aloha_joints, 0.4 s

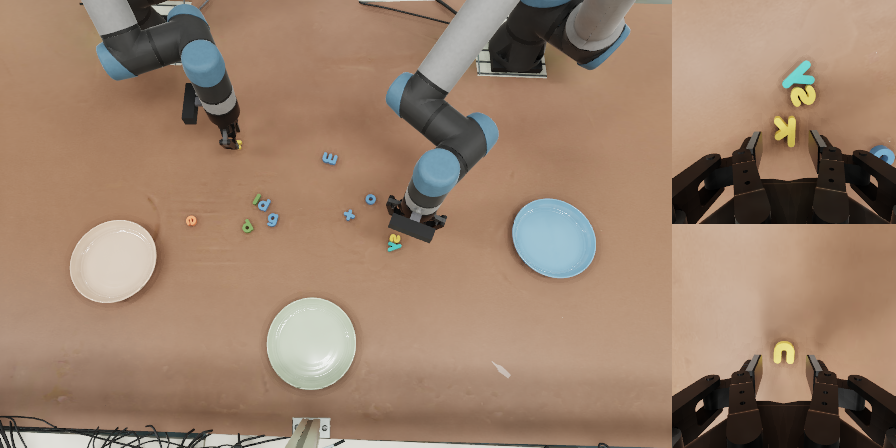R joints -155 -80 132 -142 -90 113, 323 -227 49, 0 0 -100, -100 -4 0, 40. L joints -223 -61 101 -131 -90 -22, 536 215 49, 0 0 -100, -35 -94 0, 42. Camera 873 43 1032, -31 0 -95, -3 100 1
[-3.884, -1.059, 1.769, -2.278, -1.570, -0.387, 0.50, -2.700, -1.389, 2.296, -2.480, -1.570, 1.966, 0.47]

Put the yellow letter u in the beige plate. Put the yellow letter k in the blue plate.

[-3.885, -1.020, 1.788, -2.339, -1.567, -0.378, 0.49, -2.705, -1.325, 2.319, -2.566, -1.570, 1.984, 0.47]
